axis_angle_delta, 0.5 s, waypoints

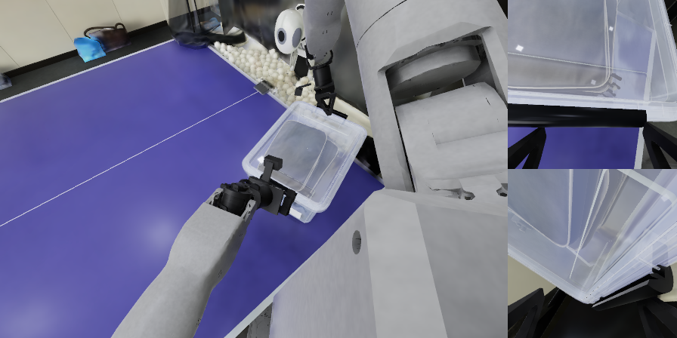R 8 -718 209, -38 47 -80, -13 -88 -45, 90. L 148 -358 188, -45 -54 -71, -88 39 26, 90. Base. Head -80 56. Camera 168 -49 775, 9 -54 -84, -99 -17 0

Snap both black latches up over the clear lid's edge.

right position: 0.8 1.4 0.0; rotation: 0.82 -0.55 -0.14 1.4; gripper: 8.9
left position: -0.6 -1.3 0.2; rotation: -0.64 0.75 -0.17 0.7; gripper: 8.9
base: 0.0 0.0 -0.1
